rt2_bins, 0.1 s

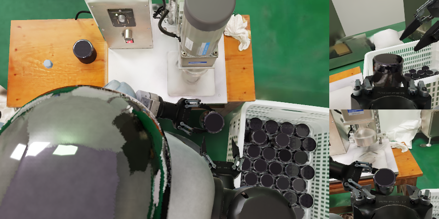R 149 -191 571, 83 17 -54, 13 -99 -10, 80. L 206 -168 507, 3 -91 -41, -98 6 -21, 63. Camera 63 -55 1461, 15 3 -99, 20 -98 0

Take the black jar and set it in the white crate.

0 128 128 129 129 127 128 57 128 128 128 128 128 128 144
